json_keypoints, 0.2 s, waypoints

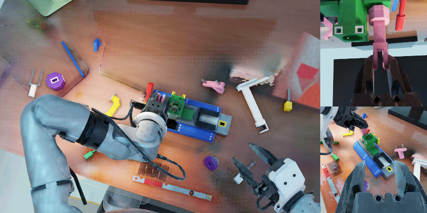R 222 -135 182, 54 77 -34, 82 -57 0, 39. L 309 58 110, 74 -1 -67, 2 100 0, 17. Camera 97 3 961, 22 6 -97, 26 -96 0
{"right": {"points": [157.6, -227.3, 223.7, 198.1, -118.1, 182.5, 246.5, -152.0, 182.4]}, "left": {"points": [219.7, 60.1, 190.9, 308.9, 76.6, 110.3, 308.3, 40.1, 110.4]}}

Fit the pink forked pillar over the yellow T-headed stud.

{"right": {"points": [157.5, -227.9, 223.8, 197.5, -118.3, 182.5, 246.8, -153.0, 182.4]}, "left": {"points": [219.8, 60.6, 185.2, 308.8, 69.5, 104.5, 308.5, 49.5, 104.4]}}
